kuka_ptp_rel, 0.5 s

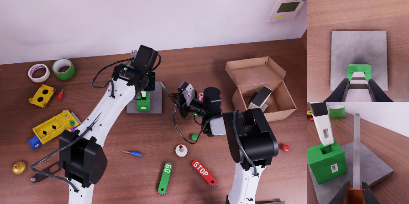R joints 3 118 47 51 -45 -14, 453 -98 90, 62 75 -24, 77 -64 0, 14. L joints -31 125 119 -56 -12 -20, 480 14 175, 50 -6 -86, -12 -99 -1, 20. Camera -1 1 919, 47 -3 -88, -9 -100 -2

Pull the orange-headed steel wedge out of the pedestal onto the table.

R: GRIP(0.0)
L: PTP_REL {A1 0.41, A2 -0.09, A3 -0.19, A4 0.14, A5 0.18, A6 0.35}
L: GRIP(0.0)
